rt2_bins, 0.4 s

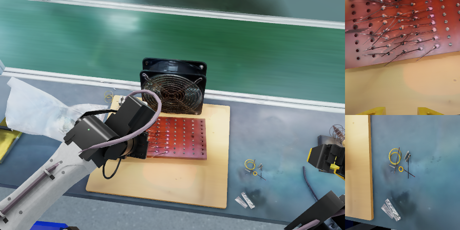R 275 -384 217, 43 45 -78, -3 -86 -51, 94. L 262 105 248, 52 -3 -85, -6 -100 0, 19. Camera -116 -44 968, 54 7 -84, 13 -99 0

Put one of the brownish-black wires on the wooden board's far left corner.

0 128 128 128 128 128 128 0 126 92 115 129 125 128 209
